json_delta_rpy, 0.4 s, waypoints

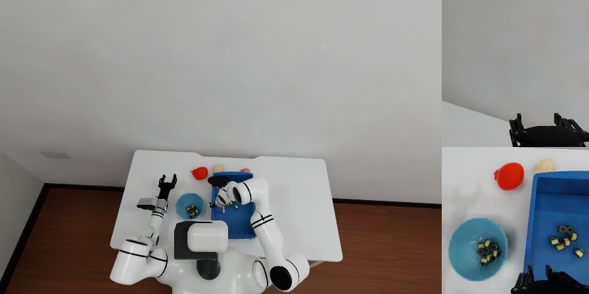R 344 10 129, 17 16 -97, 22 -97 -12, 26. L 473 277 153, 100 -7 -6, -4 -93 36, 62. Camera -112 -36 1417, 53 4 -84, 8 -100 1

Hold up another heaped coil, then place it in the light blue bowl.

{"right": {"position": {"x": 22.5, "y": -70.9, "z": -17.9}, "rotation": {"roll": -2.3, "pitch": 4.6, "yaw": -25.7}, "grip": 0.43}}
